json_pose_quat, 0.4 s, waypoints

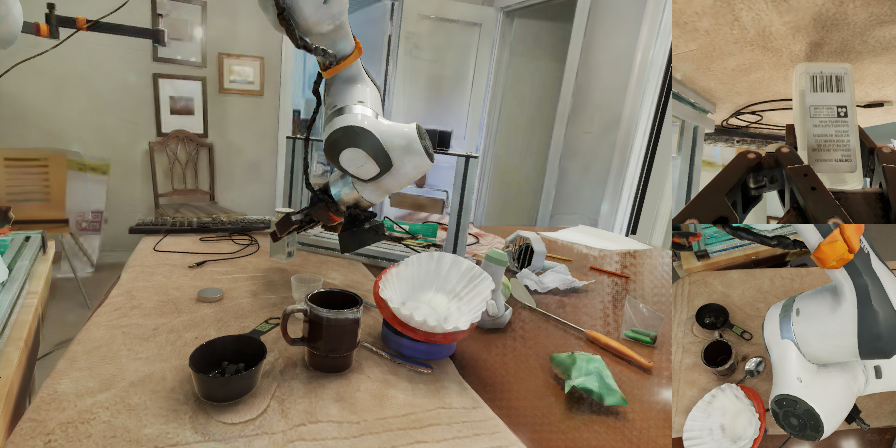R 500 130 76, -41 70 -59, -87 -49 2, 44. Camera 209 -652 295, 45 86 -22, 89 -45 7
{"arm": {"position": [0.500, 0.130, 0.076], "rotation": [0.220, -0.767, 0.455, 0.395], "gripper": 0.044}}

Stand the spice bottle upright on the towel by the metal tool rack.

{"arm": {"position": [0.511, 0.128, 0.075], "rotation": [0.234, -0.764, 0.448, 0.401], "gripper": 0.004}}
